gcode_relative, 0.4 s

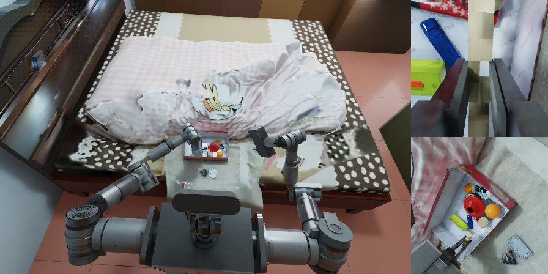R 542 -226 272, 51 26 -82, -66 -49 -57, 80. L 579 50 74, 12 -24 -96, -99 -14 -9, 10. Camera -112 5 1263, 56 2 -83, 6 -100 2

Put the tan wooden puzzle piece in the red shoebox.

T2 G91 G1 X3.5 Y-1.1 Z-20.5 A0.0 B0.0 C0.0 S0.5
